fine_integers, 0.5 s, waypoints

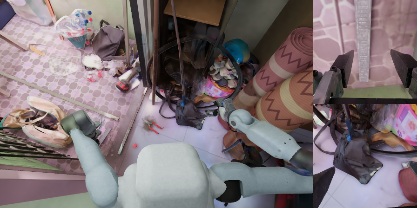R 420 -345 441, 54 12 -83, 27 -96 3, 101. L 319 502 106, -22 15 -96, -55 -83 0, 52. Camera 25 22 1514, 39 -1 -92, -8 -100 -2
41964,-34465,44142,-29346,-4132,-8881,10140,31861,50244,10598,-29064,8738,3994,5189

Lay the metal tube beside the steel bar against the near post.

41965,-34465,44142,-29346,-4132,-8881,10140,28491,54869,7080,-28487,8836,5239,5224
